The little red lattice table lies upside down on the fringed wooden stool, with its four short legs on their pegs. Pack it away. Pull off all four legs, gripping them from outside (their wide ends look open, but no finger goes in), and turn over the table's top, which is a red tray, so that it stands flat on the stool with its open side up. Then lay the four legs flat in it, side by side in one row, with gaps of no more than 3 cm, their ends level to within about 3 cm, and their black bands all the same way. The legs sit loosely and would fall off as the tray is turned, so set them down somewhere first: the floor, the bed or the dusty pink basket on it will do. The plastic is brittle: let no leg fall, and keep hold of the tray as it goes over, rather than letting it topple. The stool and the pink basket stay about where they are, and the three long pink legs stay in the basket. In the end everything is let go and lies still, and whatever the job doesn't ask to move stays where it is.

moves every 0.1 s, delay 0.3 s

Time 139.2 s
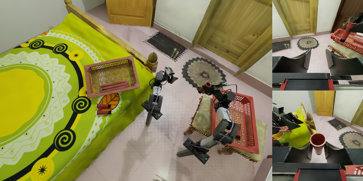C561 R647739395459501591590518540039 L587746427591493542541490409057

R558504447472522488490 L421514503473472499500
R557504438469522489490 L422516495474472498500
R555507431466521490490 L423516489475472497500
R549510423463520493490 L424521482474472496500
R545511418461518495490 L425522477475472495500
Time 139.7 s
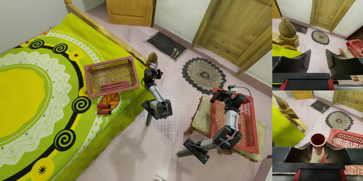C561 R670748383490532594599515506039 L554745437565509576574471440057

R538516413459516500490 L426523471475471495500
R534523409457515504490 L427525466475470495500
R526531406456513509490 L429524460476470495500
R519532405457511513490 L430523456477470495500
R514544420458505516490 L432524452477469495500
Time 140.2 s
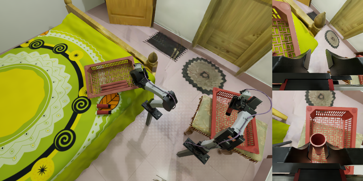C561 R694749358522566572596499473039 L518748434527531591590459488057

R512556436460499518490 L434525449477469494500
R507561461465493519490 L435524446477469494500
R505558477470489519490 L435525444478469494500
R502539488480490514490 L437525441478470493500
R500523493488493509490 L438526438479469493500
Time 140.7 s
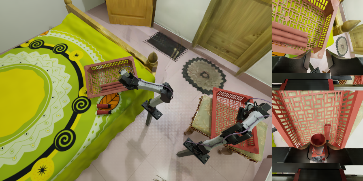C561 R710769329517596524592493461039 L484756417485556581580459543057

R492504493494495506490 L441525435479469492500
R491493495497497504490 L443525432480468492500
R490490496498498504490 L448524428481468492500
R490490496498498504490 L452524424481468492500
R490490497498498505490 L458524419482468492500
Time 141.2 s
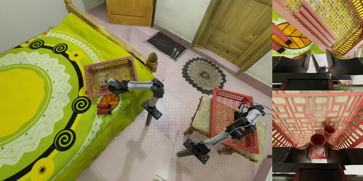C561 R714787326504600505595497469039 L456765396462575554554471579057

R490490497498498505490 L462525417482468492500
R489492496498499505490 L471533428484471492500
R488498495497499505490 L477541441485475492500
R489500495498500505490 L484541462489483494500
R492500497499500503490 L485535476492488498500
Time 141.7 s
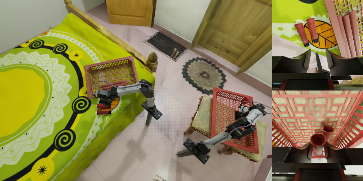C561 R715785326505600505595497470039 L436774368453586519518488598057

R496500499 L488520484495492501500
R498500500 L493512489497495501500
L499511492498496499500
L502512493498496497500
L504513493499496497500
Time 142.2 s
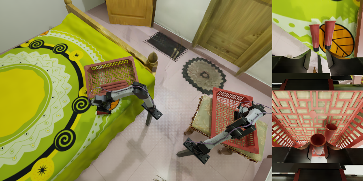C561 R712785325501600502596500471039 L429785358455589503502498600057

L504513493499497496500
L504512495499498497500
L504509496499498497500
L503504498
hold
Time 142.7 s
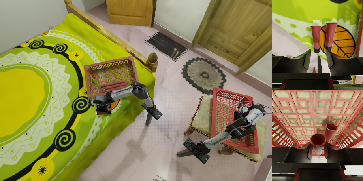C561 R712785325501600502596500471039 L429786357455589501500499600057

hold
hold
hold
hold
hold
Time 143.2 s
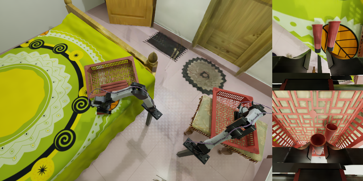C561 R712785324501600502596500471039 L430788356456590499498500600057

hold
R501510501 L499511500500500498500
R501520501 L498523499501500496500
R502528502 L497533499501499495500
R505530504 L496536498501499495500
R507527506502500497490 L495530499500499497500
R508525506502500497490 L494525499500500498500
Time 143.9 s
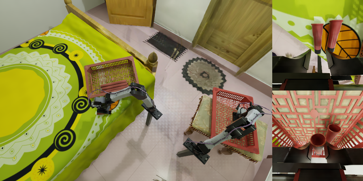C561 R710789323498600500596502471039 L430792356460592499498500600057

R508518506502500498490 L495514499
R507514505 L496506499
R505511504 L496499499
R503511503 L496499499
R503511502 L497499499
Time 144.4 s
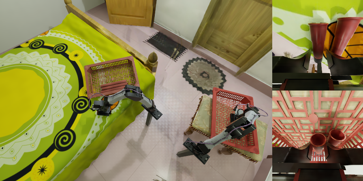C561 R710796324501600502596500471039 L430804355466594500497499600057

R502511502 L498499500
R502509501
R502505501
hold
hold
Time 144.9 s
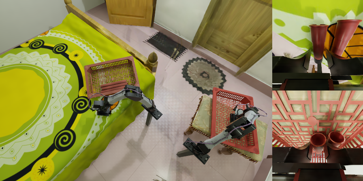C561 R711798324500600502596500471039 L429804355465594499497500600057

hold
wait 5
R501499500500500499514 L500500500500500500460
R501499501500500499506 L500500500500500500460
R501499500500500499505 L500500500500500500460
L500500501500500500467
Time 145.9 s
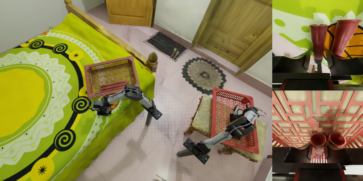C561 R711799324500600502596501471039 L429804355465593499497500600049

L500500500500500500467
L500500500500500500467
hold
R499492499 L500486500
R499485499 L500472500
R499470499 L507453501501501501490
R498456498 L512435503503503502490
R490438494506502499500 L523427521507510504490
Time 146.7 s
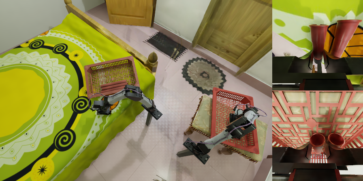C561 R712799325501600502596500471045 L429804355465593499497500600035

R480425488512504498500 L529424538511517506490
R470411488522505496500 L536437561516524507490
R465402490530506494500 L542455576518529505490
R459418514535501497517 L551470586519532503490
R456438541537495500517 L554474584520532502490
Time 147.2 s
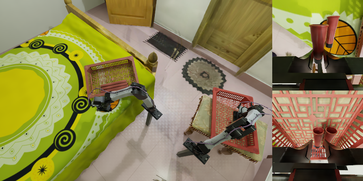C561 R712783326505599510595498470045 L433784358461592505503496600035

R453464565538489504511 L558470577521532504490
R453476580540485505500 L560465572522531505490
R453476584543483505500 L565464569522532506490
R454467584545482504500 L568465568522533505490
R452459580546482504500 L573468565523534504490
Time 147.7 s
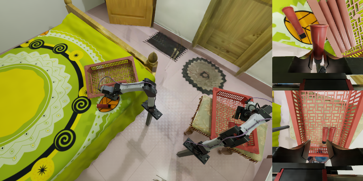C561 R699758334510587549596505472062 L451773386464586537538477590035

R450455576546480504500 L575469562523535503490
R449455567543480505500 L579471558524535503490
R449454560541480506500 L581470555524535502490
R451454551538480505500 L583471551525536502490
R452454543536480505500 L582471548526536503490
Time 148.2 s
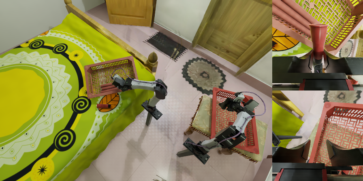C561 R680757363487557581597523499062 L475764409480572566569463562035

R453455536533481504500 L583472543527536503490
R454459531530481504500 L584472540527535502490
R456465527527482505500 L585471534528535501490
R457472524524482505500 L586471529528535500490
R457475520522482505500 L587472522528534499490
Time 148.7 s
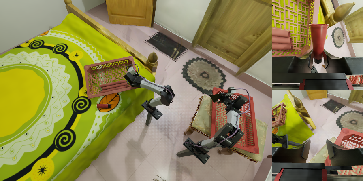C561 R662750381464523591592528529062 L507758427513554583587454516035

R456474517522482504500 L587472518528534498490
R457474513521483504500 L587473511528534498490
R458476509519485503500 L586472506528533497490
R462477505515488502500 L586472500528532497490
R466477504513490501500 L585472495528532496490
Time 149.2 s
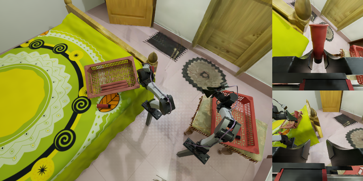C561 R646745393445499583580526554062 L542756435551532580582455466035

R479479501510494499500 L582473491528530496490
R490482501508497499500 L579477489528528495490
R498484501507500499500 L576479483527526494490
R499485501506500499500 L575479478528525493490
R499487501506500499500 L572477471528525492490
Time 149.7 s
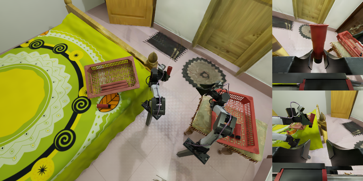C561 R633742396433488574570523567062 L579754431585512552553464423035

R499487501506500499500 L569478466528524491490
R500489501505500499500 L559478464526521491490
R500493501503500499500 L552478465525519490490
R500497501 L537476473521512491490
L528475481517507492490
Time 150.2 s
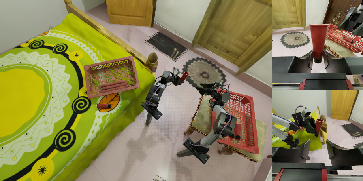C561 R633740396433486573570520569062 L610756418599500515515479403035

L516473493514502492490
L509475500512499493490
L505478504510498494490
L504480504508499494490
L503480503508499494490
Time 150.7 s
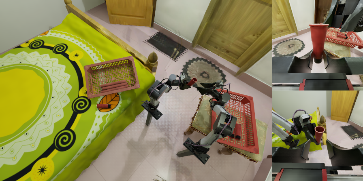C561 R633738396433484572570518569062 L622756406600496498498490401035

L503480502508500495490
L503483502507500496490
L502488501505500497490
L500492499503500498490
L500496499
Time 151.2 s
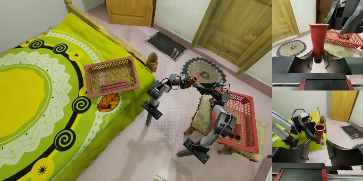C561 R633738396433484572570518569062 L623753407600492499499495400035

L499497499
L499498499
hold
hold
hold
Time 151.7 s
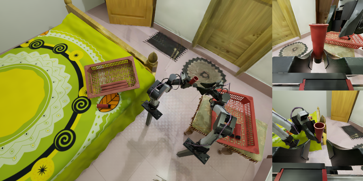C561 R633738396433484572570518569062 L623751407600490499499499400035

hold
R493500508
R487498516
R482497522500501501500
R482498525
R484500526500504502500
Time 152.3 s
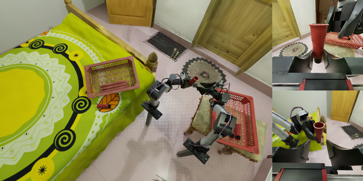C561 R632738397432485572569518570062 L623750407599490499499499400035

R484500527500504502500
R487499523500505501500
R489499520500504501500
R496499513500504501500
R502500509500504500500
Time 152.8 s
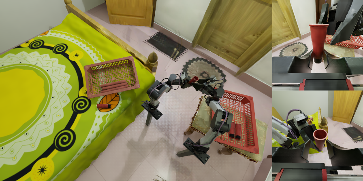C561 R622737406431483570568518571062 L623750407599490499499499400035

R504502505500504500500
R504501504500503500500
R504500503
R503500502
R503499502
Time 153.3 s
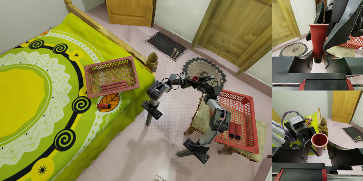C561 R619737410432484571569518570062 L623750407599490499499499400035

R502500501
hold
hold
hold
R501500500501500500460
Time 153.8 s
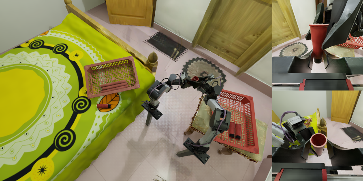C561 R620737410433483572570518569062 L623750407599490499499499400035

R501500500501500500460
R501500500501500500460
R500500500501500500462
R500500500501500500462
R500500500501500500462
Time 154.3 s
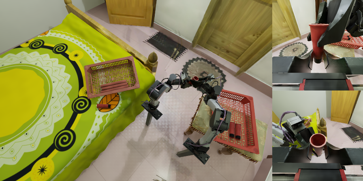C561 R620737410433483573570518569039 L623750407599490499499499400035

L500501500499500500523
L500501500499500500523
L500501500500500500521
R500497499
R500496498
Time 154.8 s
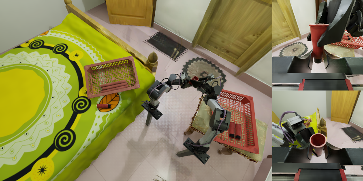C561 R620737411433483573570519569039 L623750407599490499499499400045

R500496498
R500497498
R511500488500502500490 L484502501
R523503477499505500490 L467504501
R538507468495511497490 L447501514494492499500
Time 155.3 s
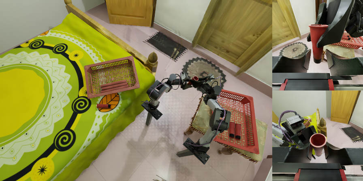C561 R620737411433483573570518569039 L623750407599490499499499400057

R549500463492517494490 L437495524489486498500
R550493464490519491490 L433491531484481498500
R548497467486521490490 L433494533479479498500
R547512469480521491490 L430501529473478499500
R548527468475522493490 L428507525469478499500
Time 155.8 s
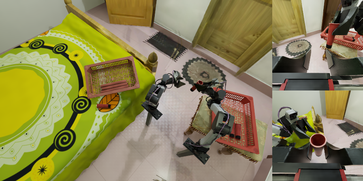C561 R632741402443489581579520558039 L605750416598489517517494402057

R549534464471522493490 L427508519468478498500
R548533459470522493490 L427506515469478496500
R548527453470522492490 L430505508471479495500
R548518448470522490490 L434507503471481495500
R547515441468521490490 L439508496473483495500
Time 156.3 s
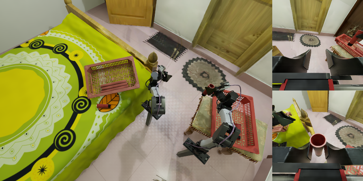C561 R653741391469511594594518529039 L573747433582496558554472421057

R545516434466520491490 L442509492476483495500
R542520425462519493490 L441513487476483494500
R538523419460519496490 L441515484476482494500
R531523413458517499490 L437514478476481494500
R526525409456515502490 L435515472477479494500
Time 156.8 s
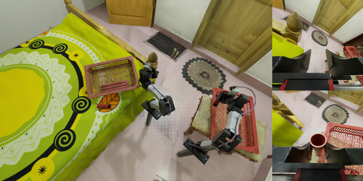C561 R672746376499542591599512496039 L544746438557511581575454453057

R520534407454513507490 L433517466476476495500
R515542406453512511490 L434519461475475494500
R510559420453506515490 L435520458475475495500
R507568436455500518490 L435520456476474495500
R504570461460494518490 L437522453476473495500
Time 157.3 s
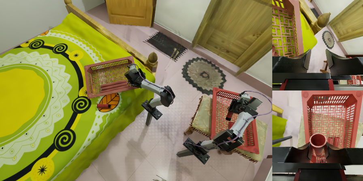C561 R692752345523579556594497465039 L509751431523537590582443502057

R503564477466490517490 L436522451476473495500
R500543487477491512490 L435522450476472495500
R498527491485493509490 L434523449477471495500
R491509492491495506490 L436524447477470495500
R489501493494496505490 L436524445477468495500
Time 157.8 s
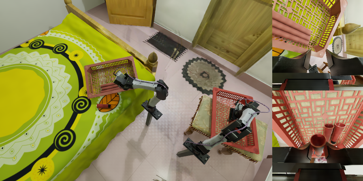C561 R700780331508599512594497465039 L479759415489562578571450550057

R487498493495497505490 L435523442477467496500
R487498493496498506490 L435522439477466498500
R487498493496498506490 L437522433477466499500
R487498493496498506490 L440523429477466500500
R487498493496498506490 L448531438479468500500
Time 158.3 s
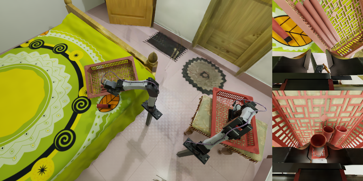C561 R702785330506600506595496469039 L453769395468582546543469585057

R488499493496499506490 L456538448481471500500
R490500494497500505490 L469537467487479500500
R493501496498500503490 L476531479492486502500
R496502498 L482517488496491503500
R498502500 L489510492498494502500
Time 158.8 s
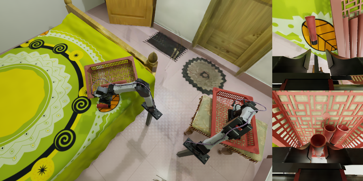C561 R701784329504600504595498470039 L435780375459590511511492599057

R498502500 L495510495499496500500
R499502500 L498511496499497498500
L500512497500498497500
L501512497500498497500
L501510498500499497500
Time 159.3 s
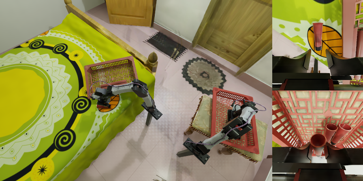C561 R699784328501600502596499471039 L428785371454589500500500600057

L500505498
L500502498
hold
hold
hold
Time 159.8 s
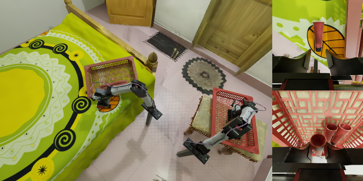C561 R699784329501600502596499471039 L429788371457590499499500600057

hold
hold
hold
hold
R501510501 L497510500500500499500
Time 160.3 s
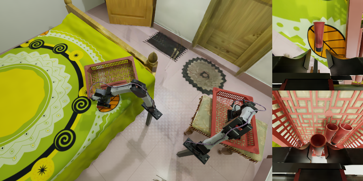C561 R699785328501600502596500471039 L429788370457590499499500600057

R501521501 L495521501500500497500
R502529501 L492531501500500495500
R505532504 L490534502501500495500
R508528506503500498490 L488526502501500497500
R509523507503500497490 L486518502501500499500
R509513507503500497490 L487506502
R508506506503500497490 L489499502
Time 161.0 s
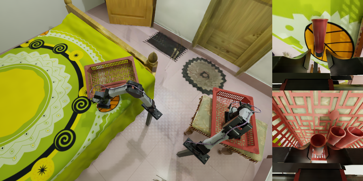C561 R697794327498600500596502471039 L429800370465594499499501600057

R507501505503500497490 L493497502
R505500504502500498490 L495497502
R504500503 L495497502
R504500502 L495497502
R504499502 L495498502
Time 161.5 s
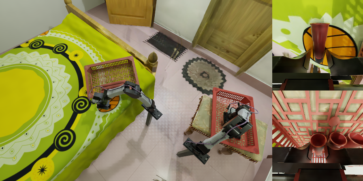C561 R698798328499600501596501471039 L427803371466594499499501600057

R503499502 L497498502
R502499501 L499500502
R502499501
hold
hold
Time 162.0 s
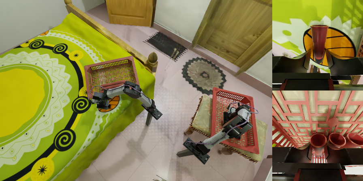C561 R699798328500600502596500471039 L425803371465594499498501600057

R501499501501500500514 L500500501500501500460
R501499501501500500506 L500500501500501500460
R501499501501500500505 L500500501500500500460
L500500501500500500467
L500500500500500500467
L500500500500501500467
